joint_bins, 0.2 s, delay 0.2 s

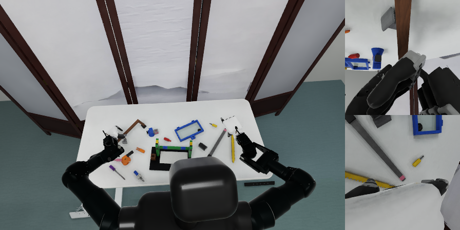R joints 48 -54 24 97 -113 5 -24, 506 -285 156, 33 10 -94, 90 28 34, 95, tips -18 113 192, -9 206 181, -25 143 149, -46 148 144, -68 151 138. L joints -70 43 11 -74 38 28 29, 542 324 81, 49 -61 -63, 78 62 1, 33, tips 44 115 189, 44 187 194, 49 130 148, 69 134 140, 89 138 129. Camera -104 41 1182, 57 -2 -82, -4 -100 -1

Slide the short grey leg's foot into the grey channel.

128 128 128 128 128 128 128 255 128 128 128 128 128 128 128 128 128 128 128 128 128 128 128 130 124 128 133 128 128 127 82 128 128 128 128 128 128 128 128 128 128 128 128 128 128 128
